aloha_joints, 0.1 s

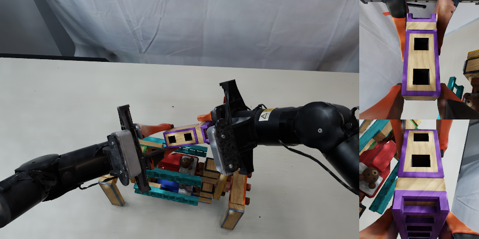R joints 27 77 -67 34 49 -108, 279 -51 299, 36 63 -68, 72 27 63, 31. L joints -19 75 -35 60 -41 -7, 262 24 286, 47 -87 -16, -71 -27 -65, 31. Camera -7 -9 758, 55 3 -83, 5 -100 0
[-0.328, 1.315, -0.606, 1.048, -0.721, -0.119, 0.31, 0.471, 1.343, -1.168, 0.586, 0.859, -1.881, 0.31]

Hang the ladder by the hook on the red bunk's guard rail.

[-0.327, 1.315, -0.606, 1.048, -0.722, -0.117, 0.46, 0.464, 1.346, -1.168, 0.601, 0.862, -1.890, 0.00]
